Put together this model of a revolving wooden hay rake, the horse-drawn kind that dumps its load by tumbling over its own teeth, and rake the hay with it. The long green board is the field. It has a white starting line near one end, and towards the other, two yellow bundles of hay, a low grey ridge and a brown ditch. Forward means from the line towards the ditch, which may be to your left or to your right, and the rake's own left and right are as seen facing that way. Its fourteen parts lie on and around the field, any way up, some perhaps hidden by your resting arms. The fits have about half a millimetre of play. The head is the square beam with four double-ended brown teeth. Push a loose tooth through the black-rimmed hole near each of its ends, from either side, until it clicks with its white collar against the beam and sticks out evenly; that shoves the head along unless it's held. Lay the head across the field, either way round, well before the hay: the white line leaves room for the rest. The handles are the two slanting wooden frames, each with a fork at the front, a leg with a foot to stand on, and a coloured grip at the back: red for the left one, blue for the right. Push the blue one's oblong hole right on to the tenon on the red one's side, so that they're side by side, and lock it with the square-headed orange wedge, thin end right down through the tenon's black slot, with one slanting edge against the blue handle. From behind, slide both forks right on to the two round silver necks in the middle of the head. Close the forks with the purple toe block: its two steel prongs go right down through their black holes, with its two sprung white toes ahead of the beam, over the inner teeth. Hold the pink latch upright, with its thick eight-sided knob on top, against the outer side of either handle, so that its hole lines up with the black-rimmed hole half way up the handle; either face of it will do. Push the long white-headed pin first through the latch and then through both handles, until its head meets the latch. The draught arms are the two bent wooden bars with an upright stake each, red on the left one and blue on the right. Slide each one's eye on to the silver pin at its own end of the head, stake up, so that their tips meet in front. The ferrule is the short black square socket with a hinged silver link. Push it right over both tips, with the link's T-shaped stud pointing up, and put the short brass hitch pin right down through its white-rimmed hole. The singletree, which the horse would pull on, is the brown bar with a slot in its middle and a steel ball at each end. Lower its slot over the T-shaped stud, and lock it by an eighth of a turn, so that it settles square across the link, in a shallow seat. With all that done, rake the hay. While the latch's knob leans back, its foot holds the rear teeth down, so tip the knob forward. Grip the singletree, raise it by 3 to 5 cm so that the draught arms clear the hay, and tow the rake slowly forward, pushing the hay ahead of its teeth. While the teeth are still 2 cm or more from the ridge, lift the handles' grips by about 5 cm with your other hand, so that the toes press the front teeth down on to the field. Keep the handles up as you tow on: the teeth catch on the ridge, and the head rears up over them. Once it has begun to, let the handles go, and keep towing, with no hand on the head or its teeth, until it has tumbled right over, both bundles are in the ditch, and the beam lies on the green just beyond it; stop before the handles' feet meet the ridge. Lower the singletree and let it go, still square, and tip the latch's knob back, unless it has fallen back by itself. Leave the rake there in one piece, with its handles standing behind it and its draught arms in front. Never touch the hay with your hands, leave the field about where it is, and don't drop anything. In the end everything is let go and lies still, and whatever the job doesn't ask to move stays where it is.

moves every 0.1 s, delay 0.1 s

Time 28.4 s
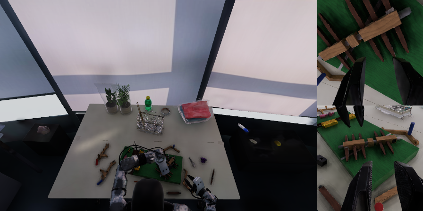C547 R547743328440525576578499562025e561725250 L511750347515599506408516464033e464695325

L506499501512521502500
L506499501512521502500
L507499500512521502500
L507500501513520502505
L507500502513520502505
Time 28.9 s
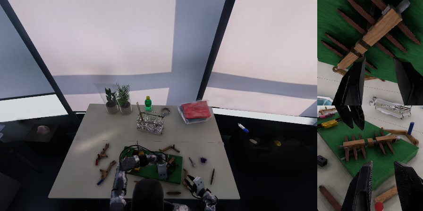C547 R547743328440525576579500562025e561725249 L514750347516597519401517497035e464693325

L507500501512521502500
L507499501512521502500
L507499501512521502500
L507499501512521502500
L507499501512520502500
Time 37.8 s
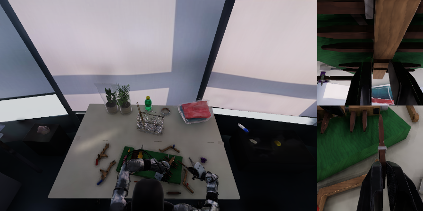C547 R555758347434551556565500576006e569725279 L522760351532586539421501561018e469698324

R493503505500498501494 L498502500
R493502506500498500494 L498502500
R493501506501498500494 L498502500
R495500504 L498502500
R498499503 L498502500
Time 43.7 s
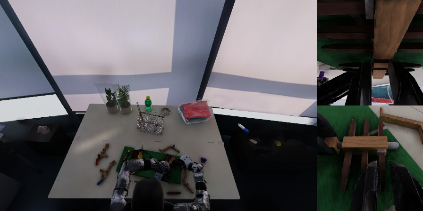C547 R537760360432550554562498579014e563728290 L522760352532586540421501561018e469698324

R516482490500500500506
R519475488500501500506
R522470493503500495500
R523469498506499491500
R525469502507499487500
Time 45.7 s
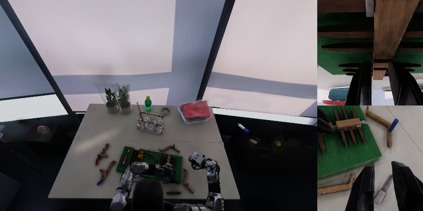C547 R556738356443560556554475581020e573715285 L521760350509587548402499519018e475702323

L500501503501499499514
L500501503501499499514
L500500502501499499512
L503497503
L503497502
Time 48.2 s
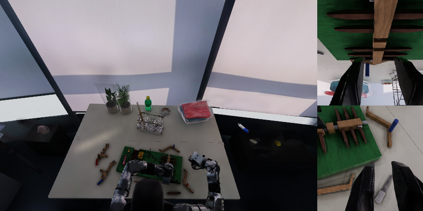C547 R556738356443560556554475581020e573715285 L521752347509586550402500518036e472697324

hold
L494498507498494495500
L489496513495488490500
L485496517493484486500
L486497516493484485500
L486497516494484485500
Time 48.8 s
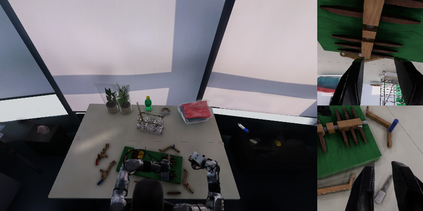C547 R556738356443560556554475581020e573715285 L517750352511588547401511503036e467698324

L486497516494484485500
L485497515494483484500
L484496516494483484500
L484496516495483484500
L484496515495484484500
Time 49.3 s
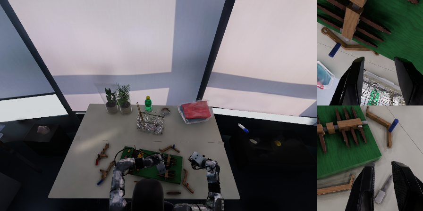C547 R556738356443560556554475581020e573715285 L509749360518588543408531475036e457700325

L482497515496484484500
L482497515496484484500
L482497514496484484500
L481497513496484483500
L479497513497483483500
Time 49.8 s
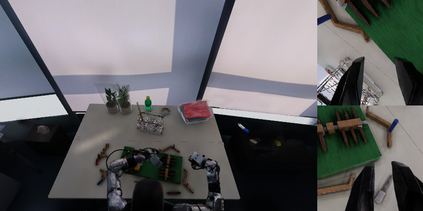C547 R556738356443560556554475581020e573715285 L500748367527586543427547451036e448703323

L479496512498483483500
L480496511498484483500
L479496511498484483500
L478496510498484483500
L477496510499484483500
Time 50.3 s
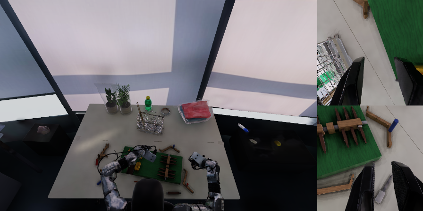C547 R556738356443560556554475581020e573715285 L489748372535581547455559433036e440707319

L476496508499484483500
L476496508499484483500
L475496507500484483500
L475496507500483483500
L473496505500483483500
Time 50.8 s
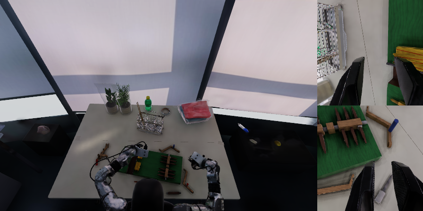C547 R556738356443560556554475581020e573715285 L477747376539574555489563424036e432710313

L474496505501483483500e488512484
L472496504501483484500e488513483
L472494504502483484500
L470493503503483484500
L470495501502483484500
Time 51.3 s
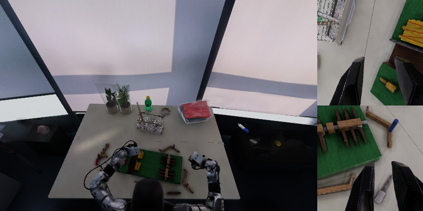C547 R556738356443560556554475581020e573715285 L464748378539565565524561425036e427715306

L470496500502483484500
L470495499503483483500
L468496498503483484500
L468495497504483484500
L467496496504483484500
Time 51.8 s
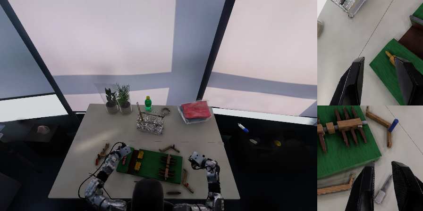C547 R556738356443560556554475581020e573715285 L450748377534556576556553436036e423718298

L466497495504483484500
L466496494504482485500
L465496493504482485500
L465497491504482485500
L465496491504483485500
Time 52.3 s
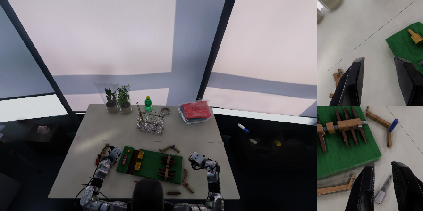C547 R556738356443560556554475581020e573715285 L435749374523547585581539457036e420720290

L464497489504482485500
L464498488504482485500
L463500487504482485500
L463501486504482485500
L465502486504483487500
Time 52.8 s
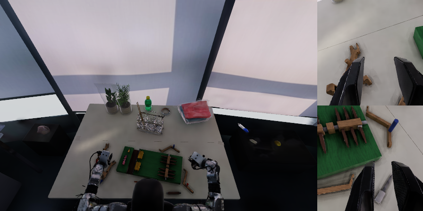C547 R556738356443560556553475581020e573715285 L419750369509540591596520482036e419722283

L469502487504485489500
L475502489503487491500
L484501492501492494500
L487502493501494496500
L488504493500495496500
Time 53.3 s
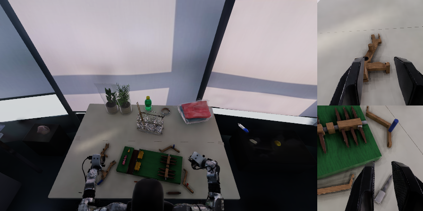C547 R556738356443560556554475581020e573715285 L408750365496536593600506502036e420724279

L487505492500494496500
L490504493500495497500
L491504493500496497500
L492503493500496497500
L492504493500496497500
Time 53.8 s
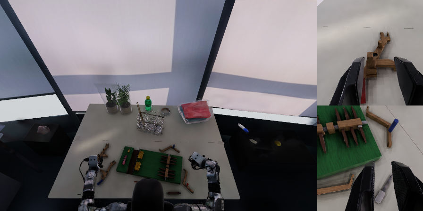C547 R556738356443560556553475581020e573715285 L404751364491535593600501509036e420725278

L492504493500496497500
L494504495500497499500
L497503496
L499503496
L500502497
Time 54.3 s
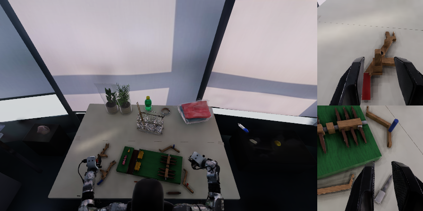C547 R556738356443560556553475581020e573715285 L401752363488535593599498513036e420725277

L500502497
L500502497
L501501497
L500500499
hold
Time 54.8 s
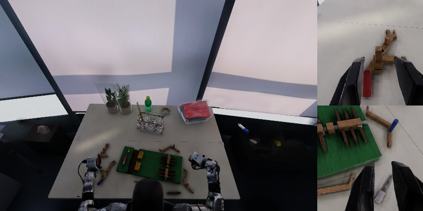C547 R556738356443560556553475581020e573715285 L401753362488535593599498514036e421725277

hold
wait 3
R491499506505496495500 L499508510500500499494
R481498512510491491500 L497517520500500497494
R473498516513487488500 L497521522
R471499516514486488500 L497523515497500500500
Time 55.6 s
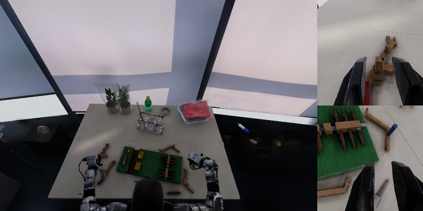C547 R552737358444560557547466582020e572715286 L400753367488533594599495514031e422726282

R472500514514487488500 L499516507497500501500
R472500513515487488500 L501511502
R472499512516487488500 L503507500498501501469
R472498512516486488500 L505504501499502500469
R473498511516486488500 L505504501499502500483
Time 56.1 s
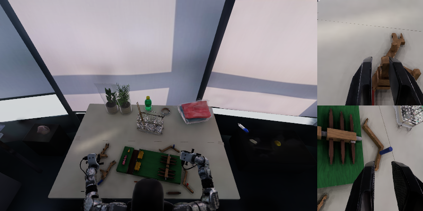C547 R541737364444557559524443578020e570718291 L399757370487534593599496516014e424727287

R474498510516486488500 L505503501499501500492
R476499508516487489500 L504503500499501500492
R476498507516486489500 L503503500499501500492
R477497506515486490500 L506488501501503503492
R478497505515487491500 L510474502502505507492
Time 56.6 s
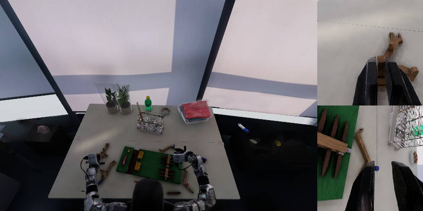C547 R532736368441553561498424565020e567719295 L400757370488534593599496514009e424727287

R484498503511490494500 L510471503503504507492
R484498502511489494500 L514471507507506511492
R482496502513488493500 L518475509510508513492
R479495502515485492505 L524474510511510518492
R480495501516485492505 L528476510511511519492
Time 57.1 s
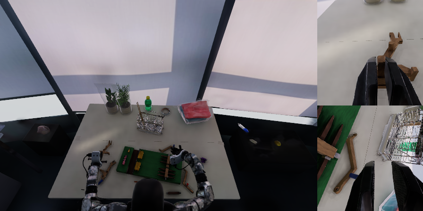C547 R525735370438549561478415547020e565719298 L407748372493527596599510504009e422726285

R482495499516484492500 L532478510511511519492
R482495498515484492500 L533478510512511518492
R483494497515483492500 L536478510512512517492
R484494496515483492500 L537477510513513517492
R485494495514483492500 L537478509513513518492
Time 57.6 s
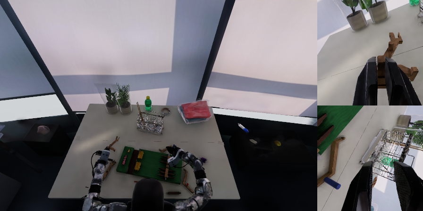C547 R519733370430544556459411519024e564717302 L421741376506513599593536490009e423727285

R485493495514483492500 L537479508513512517492
R487491494513483492500 L537480506513512517492
R487492493513482492500 L538481506512513517492
R488491492512482492500 L538482505512513517492
R490491492512482492500 L537483504512513516492
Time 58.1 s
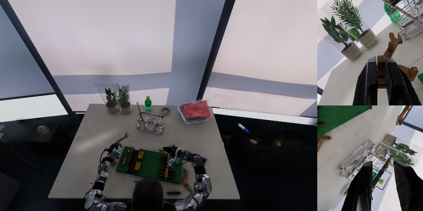C547 R514729368422543546447416489024e563713306 L437734379523500597577560481009e424727289

R490490491512482491500 L535485503512513515492
R491489491512482491500 L535485502513513515492
R492488490511482491500 L534485501513513515492
R492488490511482491500 L533486500513513515492
R493488489510482490500 L532487499512513515492
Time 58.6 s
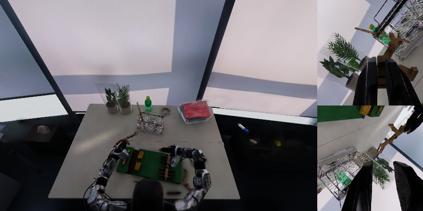C547 R510724364417545533444427460024e561706310 L453728380544492590557580480009e426726295

R492487488511482490500 L531488498512513515492
R492486487511482489500 L530489497512514515492
R492486487511482489500 L528489496512514514492
R492485487510482489500 L527490494511515514492
R493486487510482489500e496472502 L525490493511514513492
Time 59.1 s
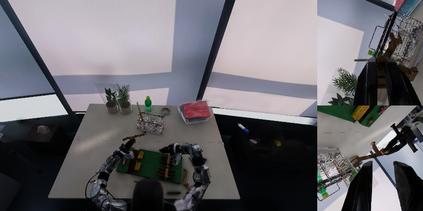C547 R507717359417553519449443435024e559698313 L466724379563491577531594486009e428724301

R496492492506488492500e498477500 L517492495508510508492
R496493493506489493500 L513493496507509507492
R494493492505489494500 L513492496507509507492
R494489492507489493500 L514491495508509507492
R496493496505493496500 L509493496505506503492
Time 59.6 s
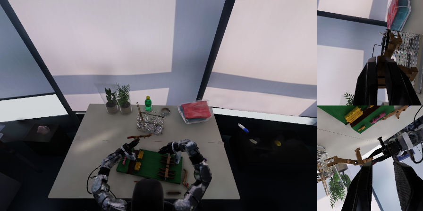C547 R505712355421561508458456421024e558689313 L473723377576494565514599493009e429720305

R497494497504494496500e498485497 L507493497504505502492
R497493497504494497500e498483497 L506491498504505502492
R496492496505494496500 L507490497505506503492
R494495494503493497500 L507491497505506503492
R494493494504493497500 L507491497505506503492
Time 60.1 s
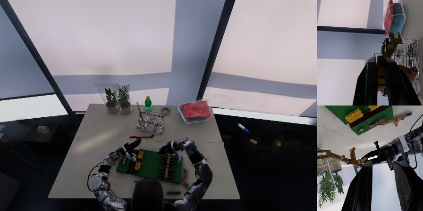C547 R505709353425566506462464415024e558683312 L476723375582497558505600497009e430718308

R496493497504494497500 L506492498504505502492
R497495499503496498500e497488498 L504493499503503500492
R498496501e497490498 L503493500502501498492
R498498502 L502491500502500497492
R497499501 L502491500502500497492
